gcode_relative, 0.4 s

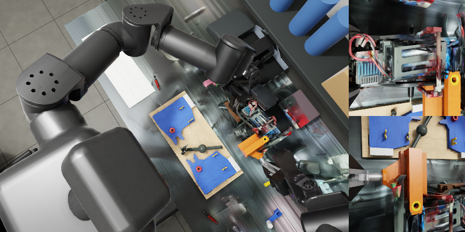R 421 -219 159, 2 41 -91, 100 0 2, 10. L 490 10 139, 0 -41 -91, -100 -1 0, 76. Camera 157 -29 1026, 10 16 -98, 84 -55 0

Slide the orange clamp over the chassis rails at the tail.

T1 G91 G1 X16.9 Y-0.8 Z0.2 A0.0 B0.0 C0.0 S0.0
T2 G91 G1 X0.3 Y-0.2 Z0.0 A0.0 B0.0 C0.0 S34.7
